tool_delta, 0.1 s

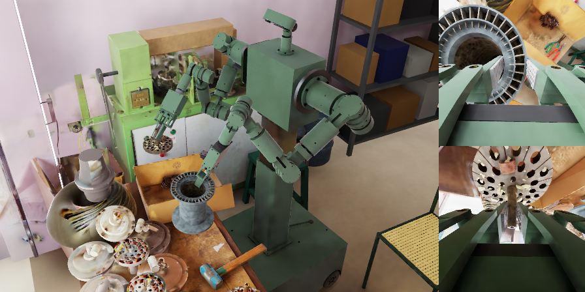R -282 1097 1686, -46 71 -53, 76 1 -65, 16. L -67 1064 1325, -36 91 21, 50 0 86, 37. Camera 1374, 0 56 83, 100 0 0

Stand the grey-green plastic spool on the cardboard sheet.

R500500500500500500484 L497497499500500500463
